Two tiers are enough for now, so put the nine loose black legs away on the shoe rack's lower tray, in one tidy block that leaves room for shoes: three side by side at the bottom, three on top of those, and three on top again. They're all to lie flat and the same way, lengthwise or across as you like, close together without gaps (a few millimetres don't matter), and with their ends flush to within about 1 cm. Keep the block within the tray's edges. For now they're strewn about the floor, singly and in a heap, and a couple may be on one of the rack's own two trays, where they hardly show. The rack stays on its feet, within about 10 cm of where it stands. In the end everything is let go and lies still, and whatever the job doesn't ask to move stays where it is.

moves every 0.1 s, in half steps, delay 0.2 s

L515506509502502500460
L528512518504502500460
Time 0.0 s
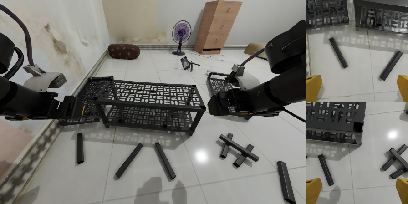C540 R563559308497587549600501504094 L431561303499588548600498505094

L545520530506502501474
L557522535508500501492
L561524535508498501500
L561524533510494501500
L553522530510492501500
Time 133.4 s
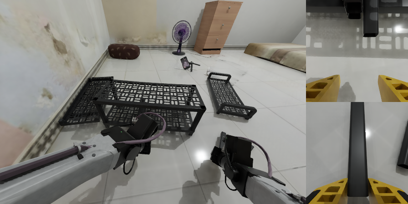C540 R582626298537578551583497444022 L485615307502587550600500496046

R457464492506494501490 L445474487504494498500
R448464482504492504490 L438478481500496498500
R436460475502488506490 L424476478500494498500
R457460492508496503490 L449476486
R457458492508496503490 L453478484502500498500
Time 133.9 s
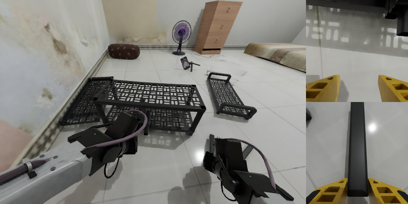C540 R569623291527583550590497456022 L469611305497586550600499507046

R448458482504492504490 L448482478500498498500
R436454475505488508490 L434480473502494500500
R459456491511496507490 L456480482
R456456502512498505490 L458482479502500500500
R444456505510494503490 L452482476500498498500
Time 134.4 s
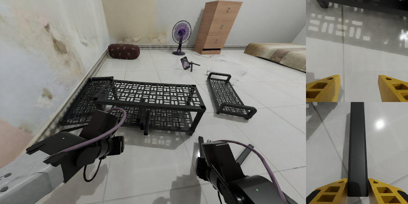C540 R556618286517585551595500469022 L457607302494586551599499513046

R428452506510490505490 L440480473502494498500
R432454522510494503490 L444476473504496500500
R435460536512498501490 L448480472504498500500
R435462543514500499490 L452482472502498500500
R457468536514502501490 L470488478
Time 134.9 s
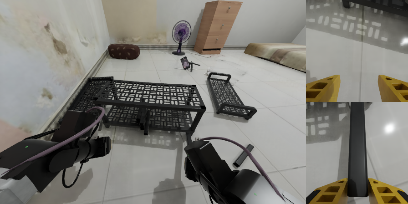C540 R542613287508584553598502482022 L445604298490585551598499521046

R459470543516504501490 L474488478502502500500
R452470552518502501490 L470486476504500500500
R437470563518500499490 L461484471504498500500
R459476543514502499490 L474488478
R458476546514502499490 L478490480502502500500
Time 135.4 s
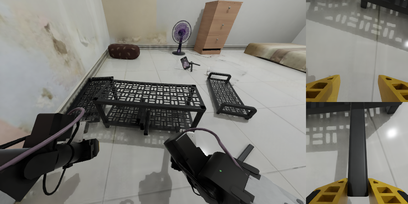C540 R530611296506582557599502486022 L435602293486585551596500527046

R450474552516502499490 L476490478502500500500
R435474564518500499490 L470486472504496500500
R457478544516502497490 L482486481
R457478542516502497490 L482486481504502500500
R450476548518500497490 L476486478504500500500
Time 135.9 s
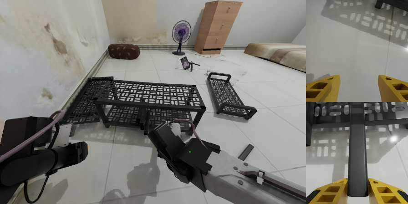C540 R519610305506579562599501489022 L428600289483584551595500532046

R444474551518500499490 L476484476506498501500
R448480546516500497490 L478480480506500501500
R451482544516500497490 L480482480506500501500
R455484542516500497490 L482482481
R465486535514500495490 L487480485506502501500
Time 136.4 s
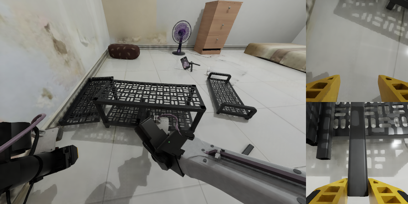C540 R508609313505574567600502491022 L421600285480584550593500538046

R472488530512500495490 L491480489506502501500
R476488526510500495490 L491478493508502501500
R480488524510500497490 L494476495508502503500
R484486519510500497490 L498476498508504503500
R485488517510500497490 L498476498506504501500
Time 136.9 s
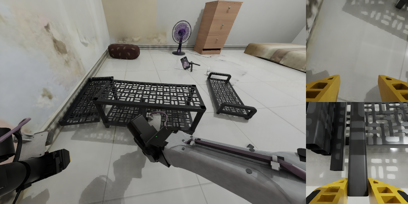C540 R503610318505573569600500492022 L417599281478584549591500541046

R486490519508502497490 L496478494506502501500
R486490519508502497490 L494474495508502503500
R486490519508502497490 L494472497508502503500
R489488515508502499490 L498474500508502503500
R493486513508502499490 L502474504508504503500
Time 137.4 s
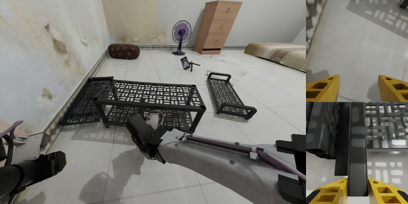C540 R501612320505572569600500493022 L415599279477584549591501542046

R495484510508502497490 L502474506508504503500
R495484510508502497490 L502474506508504503500
R495484508508502497490 L502474506508504503500
R497484508508502497490 L502474506508504503500
R497486508508500497490 L502474506508504503500
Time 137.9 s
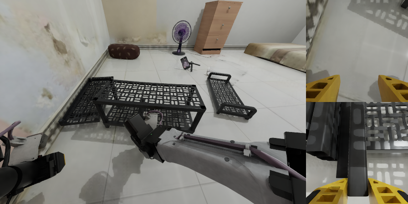C540 R500612321505572570600500492022 L415599279477584549591501542046

R497486508506500498490 L502474506508502501500
R497486506506502498490 L502474506508502501500
R497486506506502500490 L502474506508502503500
R497486506506502500490 L502472506508502503500
R497486506506502500490 L502474506508502503500
R497486506506502498490 L502474506508502503500
R497486506506502498490 L502474506508502503500
R497488506 L502474506508502503500
R498492504 L502474506508502503500
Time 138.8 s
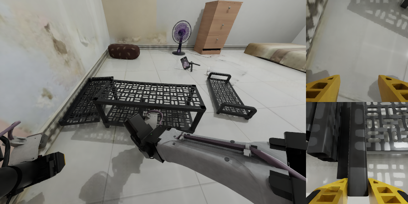C540 R500611322505571570600500493022 L415599279477584549591501542046

R498492504 L502476506508502501500
R498492502 L502482504506502500500
R498492504 L502492502
R498492504 L502496500
R498492504 L500496500
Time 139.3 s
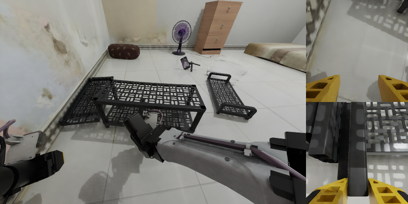C540 R500611322505571570600500493022 L415596280477582552591500541046

R498492504 L500496500
R498492504
R498494502 L500496500
R498496500
L500496500
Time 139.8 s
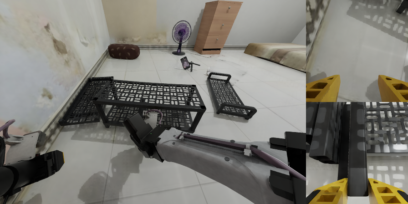C540 R500610322506570571600500492022 L415596280477582552591500541046

hold
hold
R492504505
R485510507
R481516508
R481516508
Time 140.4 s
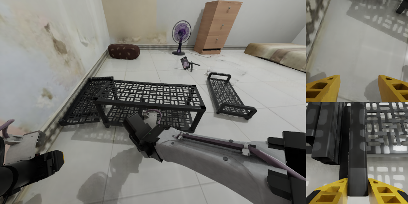C540 R499611323506570572600499492022 L415596280477582552591500541046

R487508507
R489506509
R489504509504502506490
R489508509
R492510505
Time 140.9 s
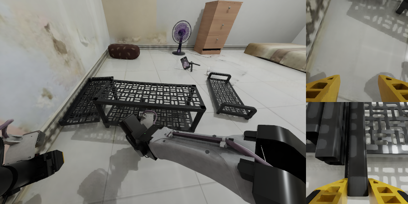C540 R496613324506569572600498493022 L415596280477582552591500541046

R494514504
R494512504
R494508504
R496504504
R496500502
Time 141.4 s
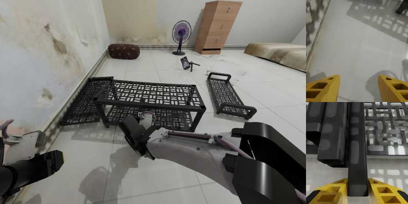C540 R495616325506569572600498493022 L415596280477582552591500541046

hold
hold
R498500502500500502525
R498500502500500502525
R498500500500500502520
hold
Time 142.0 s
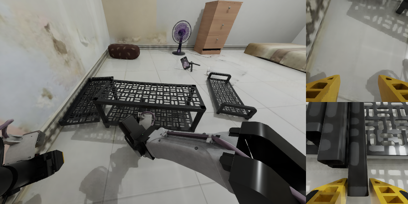C540 R495616325506569572600499493045 L415596280477582552591500541046

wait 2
R497496484
R495490466
R495480442
R500470426
R524458422503510508500
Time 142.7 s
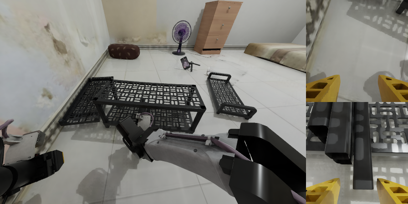C540 R492616321506570571600497495045 L415596280477582552591500541046

R548458424503516508500
R554472443500516506500
R568486468501520508500
R587502485500520506500
R608510491498522502500
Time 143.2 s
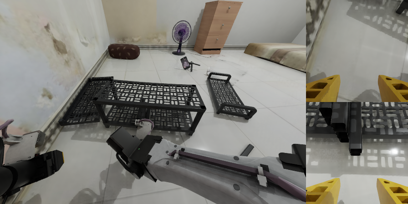C540 R495609309506570571600500492045 L415596280477582552591500541046

R588506497498518500500
R584506497498518502500
R590512493496518502500
R606516491496522500500
R577514490496516502500
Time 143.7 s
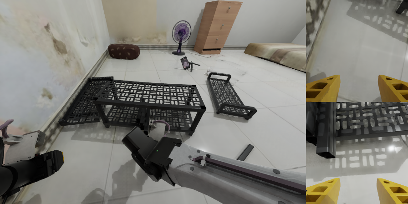C540 R511609309514570570598500480045 L415596280477582552591500541046

R575516488496514502500
R585518485494516502500
R601518484494518500500
R573514484494512500500
R571518480494512500500
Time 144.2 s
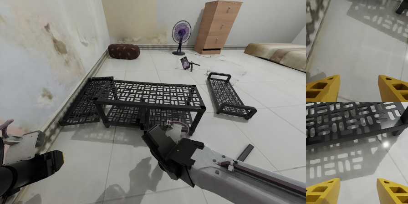C540 R527610309522570568594501467045 L415596280477582552591500541046

R580522477494514500500
R598522476494518500500
R571518480494512500500
R566518478494510500500
R574524472494512500500
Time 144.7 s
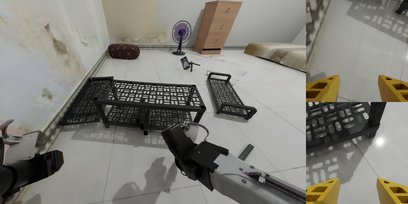C540 R542611307530570564590502456045 L415596280477582552591500541046

R592526468494518500500
R564522473494512500500
R562524471494510499500
R569526466494512500500
R587528461494518500500
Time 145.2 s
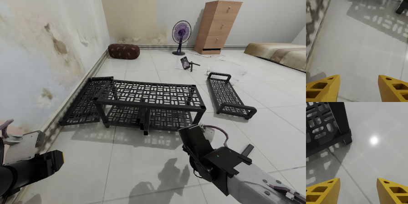C540 R555612305537570561584502446045 L415596280477582552591500541046

R560526469494510500500
R555526465494510500500
R563528461494512500500
R578526453494518500500
R553524463494512500500
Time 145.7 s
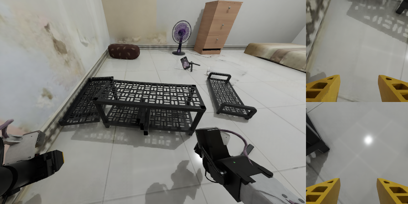C540 R571613301546570555575502434045 L415596280477582552591500541046

R549524462494510500500
R556522455496514502500
R572522446496518502500
R545520460496510502500
R541532466494506502500
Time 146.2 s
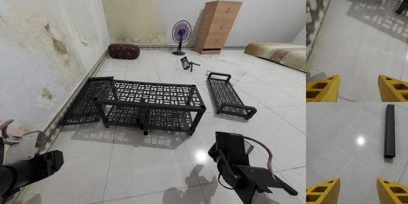C540 R586613294555569547563502423045 L415596280477582552591500541046

R548540470494508502500
R551544466492510503500
R536556475490504505500
R523558484492498505500
R515560487491496507500
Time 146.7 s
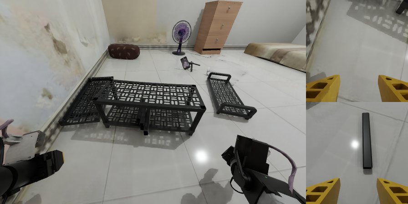C540 R598615291562566542555502416045 L415596280477582552591500541046

R503552484491494507500
R499546486491494507500
R499542490495494506500
R501542490495496506500
R497544486493496507500
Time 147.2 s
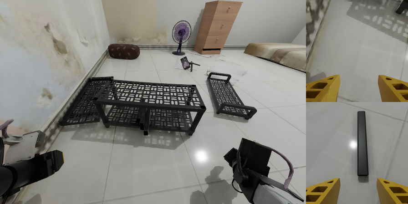C540 R602620292562566542555501416045 L415596280477582552591500541046

R493538485493496507500
R495538484495496506500
R497538486495498506500
R497540484495498506500
R493536483495498508500
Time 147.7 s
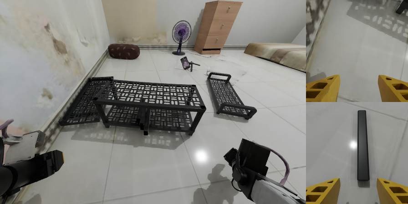C540 R604623293562566542555501416045 L415596280477582552591500541046

R490530481495498506500
R489526483495496506500
R489524483495496506500
R489524483495498506500
R489524483497498506500
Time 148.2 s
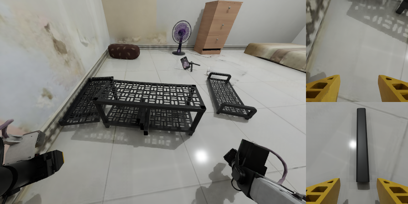C540 R604624293562567541555500417045 L415596280477582552591500541047

R489524483497498506500
R489524483497498506500
R489524483497498506500
R489524483497498506500
R491518487497498506500
R495508492
R498502496
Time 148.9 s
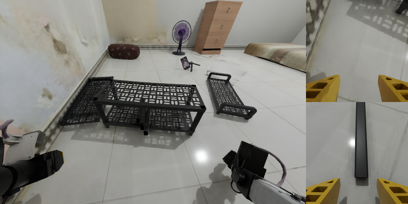C540 R603627291560569540555500417045 L415596280477582552591500541047

R498502496
R498502496
R498502496
R498502496
R500502496
R500502496
R498502496
R498502496
R498502496
R498502496
R498502496
R498502496
R506510500
R512518501
R518526504498502500500
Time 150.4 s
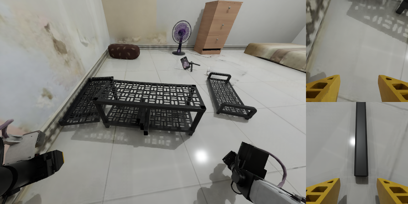C540 R603627291560569541556501417045 L415596280477582552591500541047

R514532505
R510524503
R508520503
R508516505
R508518505
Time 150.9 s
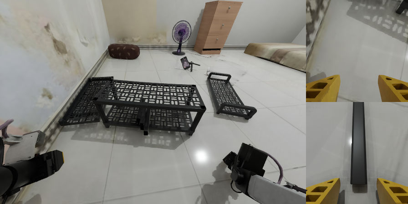C540 R606631292560569540555501416045 L415596280477582552591500541047

R508518503
R508518505
R506514505
R504514504
R504506504
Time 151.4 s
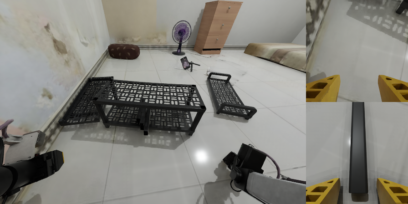C540 R607634293560570540555500416045 L415596280477582552591500541047

R504504502
R504502502
R502502502
R502502504
R502502504
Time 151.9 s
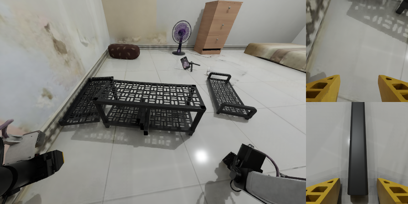C540 R608635293560570540555500417045 L415596280477582552591500541047

R502502504
R502502504
R502502504
R502502504
R502502504
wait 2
R502498502
R502496502
R502496502
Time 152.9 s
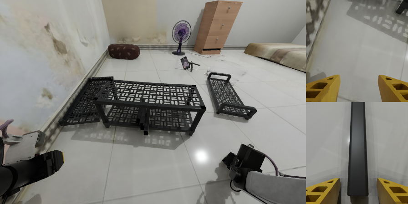C540 R608635293560570540555500417045 L415596280477582552591500541047

R502498502
R502498502
R502496502
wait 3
R502498502
hold
hold
R502498502500502498460
R502498502500502498460
R502498502500502498476
R502498502500502498479
R502498500500502498479
R504498500500502498479
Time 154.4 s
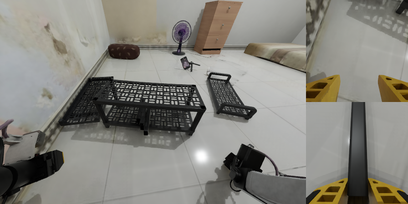C540 R608635293560570540555500417022 L415596280477582552591500541047

R504484500
R504472502
R498452504
R495436508504500498490
R471430514504494498490
R450428524506486498490
R452440526508488497490
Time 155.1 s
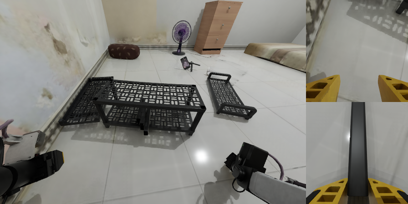C540 R605631291557574536557497418022 L415596280477582552591500541047

R448452520508488499490
R437462513504488500490
R425464510502486502490
R453466512506494500490
R454464508508494499490
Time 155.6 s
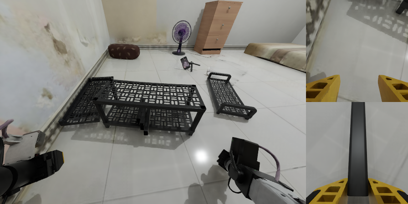C540 R589626292548578541569495428022 L415596280477582552591500541047

R444464503506490500490
R428464500506484501490
R454466508508492501490
R452462506508492501490
R442460501506488503490
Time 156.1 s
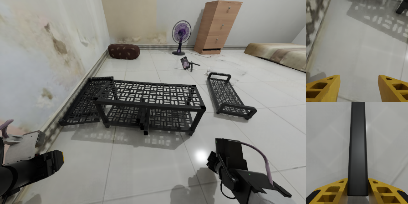C540 R576624291540580544578495438022 L415596280477582552591500541047

R426456500506484505490
R452460506510492505490
R450462504510494505490
R441462495508490505490
R425460492509484507490
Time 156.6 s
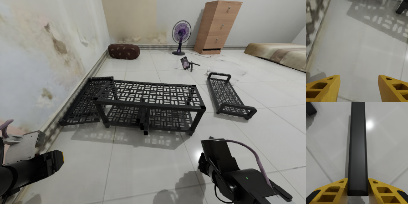C540 R564621288532583546586495449022 L415596280477582552591500541047

R450462502511494507490
R448462504513494507490
R438460505510490505490
R424458502508484505490
R450466506508492505490
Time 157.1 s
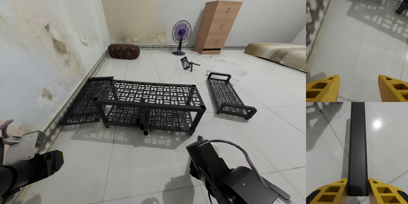C540 R550616286521584550593499464022 L415596280477582552591500541047

R453466520510496503490
R447466533512494501490
R429456544516490501490
R452466532514496501490
R455464538514496501490
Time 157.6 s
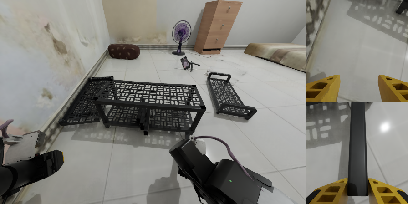C540 R537613289514583553597500475022 L415596280477582552591500541047

R448462548516496501490
R433460560518492501490
R455468542514494499490
R457468540514494497490
R448466546516492495490
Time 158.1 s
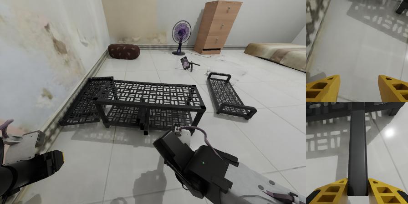C540 R526610297511581558598502479022 L415596280477582552591500541047

R433462558518488495490
R433462560518488495490
R433464558518488495490
R446468547516490495490
R449472542513490493490
